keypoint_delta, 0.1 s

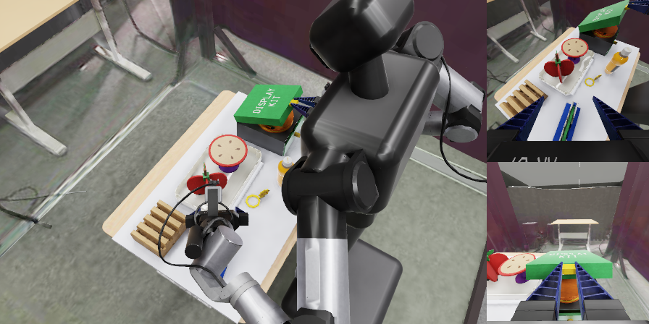R 181 968 891, -88 5 48, 48 0 88, 26. L -72 971 475, -4 64 77, 100 0 5, 103. Camera 1182, 0 84 55, 100 0 0

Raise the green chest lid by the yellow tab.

R472460516501497503496496496 L500500500
